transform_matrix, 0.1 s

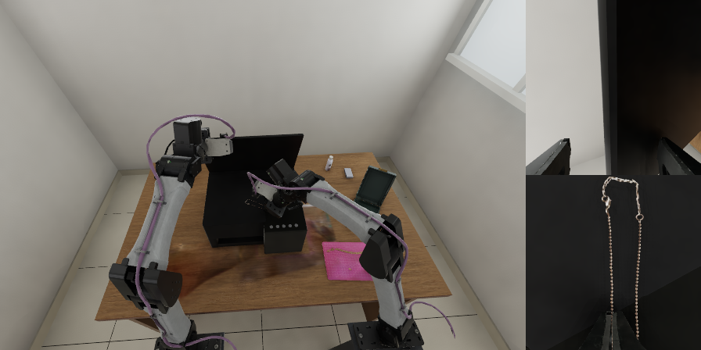R 382 40 196, 23 45 -86, 89 -46 0, 0. L 510 239 427, 92 0 -39, -39 0 -92, 49. Camera -80 76 898, 67 -3 -74, -6 -100 -1
right matrix: 0.399 0.888 0.231 0.382 0.766 -0.461 0.449 0.040 0.505 -0.002 -0.863 0.196; gripper: 0.000
left matrix: 0.004 -0.392 0.920 0.510 -1.000 -0.001 0.004 0.239 -0.001 -0.920 -0.392 0.427; gripper: 0.049

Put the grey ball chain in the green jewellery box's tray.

right matrix: 0.402 0.884 0.236 0.384 0.765 -0.467 0.444 0.038 0.503 0.002 -0.865 0.202
left gripper: 0.048
